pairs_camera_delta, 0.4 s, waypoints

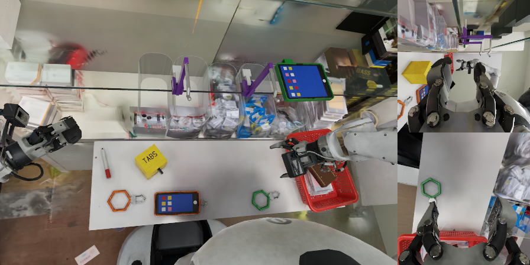R 251 95 785, -70 32 64, -28 -95 17, 94. L -314 -17 604, 76 -52 39, 22 -35 -91, 36. Camera 855, 22 -35 -91

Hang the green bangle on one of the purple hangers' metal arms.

R: position x=-3 y=+51 z=+23 rotation rx=-0.7 ry=+0.1 rz=-0.4 grip=-1 | L: position x=+0 y=+0 z=+0 rotation rx=-0.2 ry=+0.1 rz=+0.2 grip=+1
